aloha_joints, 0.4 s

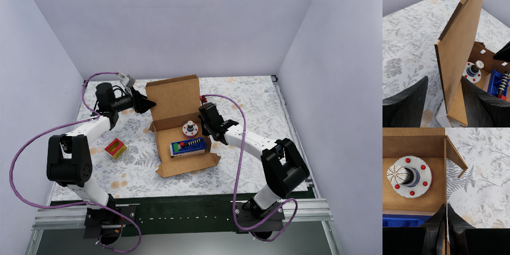R joints 33 92 58 -12 15 16, 359 -107 96, 70 15 -69, 20 -98 -1, 3. L joints -3 100 63 21 53 -6, 444 141 194, 53 -83 -15, -78 -55 31, 46. Camera -144 -28 913, 53 -1 -85, -3 -100 -1
[-0.061, 1.739, 1.095, 0.373, 0.933, -0.099, 0.51, 0.580, 1.608, 1.014, -0.214, 0.254, 0.285, 0.03]

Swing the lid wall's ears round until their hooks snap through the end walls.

[-0.061, 1.741, 1.095, 0.345, 0.947, -0.119, 0.51, 0.578, 1.610, 1.012, -0.210, 0.263, 0.289, 0.00]
